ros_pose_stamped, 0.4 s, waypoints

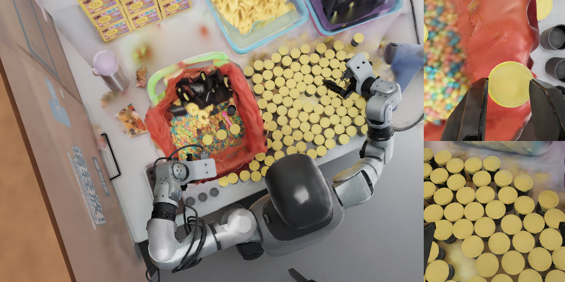R 303 -270 170, 71 34 -62, 38 -92 -8, 82. L 173 190 116, -8 -38 -92, -98 21 0, 26. Camera 84 178 1325, 13 -5 -99, -34 -94 0
right_pose: {position: {x: 0.3035, y: -0.2695, z: 0.1703}, orientation: {x: -0.886, y: -0.158, z: -0.419, w: 0.120}}
right_gripper: {position: 0.0818}
left_pose: {position: {x: 0.1730, y: 0.1900, z: 0.1163}, orientation: {x: 0.614, y: -0.763, z: 0.126, w: 0.156}}
left_gripper: {position: 0.0260}

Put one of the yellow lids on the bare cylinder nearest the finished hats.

right_pose: {position: {x: 0.3035, y: -0.2696, z: 0.1704}, orientation: {x: -0.886, y: -0.158, z: -0.420, w: 0.119}}
left_pose: {position: {x: 0.1202, y: 0.1934, z: 0.1167}, orientation: {x: 0.529, y: -0.825, z: 0.104, w: 0.170}}
left_gripper: {position: 0.0208}
